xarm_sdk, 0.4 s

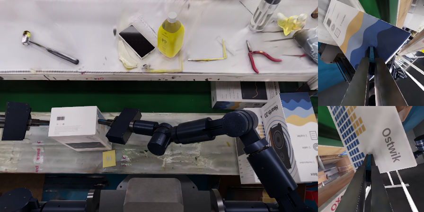R 357 242 324, 22 91 -36, -86 36 38, 0. L 348 460 331, 14 -78 -61, 60 -42 68, 0. Camera 74 -10 1261, 36 0 -93, 0 -100 0
right.set_servo_cartesian([357.3, 241.5, 323.9, 133.4, 58.7, -154.6])
right.set_gripper_position(0)
left.set_servo_cartesian([347.8, 460.1, 330.8, 132.3, 24.1, 30.8])
left.set_gripper_position(0)

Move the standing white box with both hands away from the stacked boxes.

right.set_servo_cartesian([357.1, 250.7, 339.9, 132.9, 58.6, -155.5])
left.set_servo_cartesian([347.7, 466.5, 346.2, 132.3, 24.1, 30.7])
